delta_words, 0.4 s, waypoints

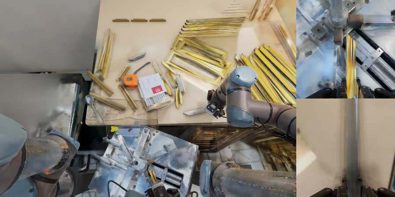R 322 738 272, 0 100 0, 23 0 -97, 21. L 57 761 -106, -7 98 17, 92 0 40, 20. Camera 757, 1 92 40, 100 -1 0

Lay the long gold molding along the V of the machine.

R near 1 ccw 1 close 21 L left 10 down 10 away 9 tipaway 0 close 19
